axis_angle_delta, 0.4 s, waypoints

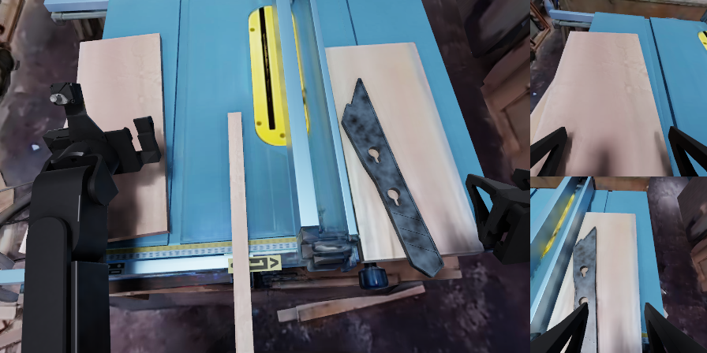R 440 -161 158, 82 10 -57, 13 -99 0, 54. L 572 342 55, 85 6 -52, 12 -99 8, 99. Camera 291 102 513, 39 1 -92, 1 -100 -1

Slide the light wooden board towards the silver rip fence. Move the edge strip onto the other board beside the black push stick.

right position: 0.2 1.3 1.5; rotation: 0.44 -0.90 0.08 1.0; gripper: 5.4
left position: 4.3 4.3 -0.5; rotation: -0.34 0.74 0.58 3.7
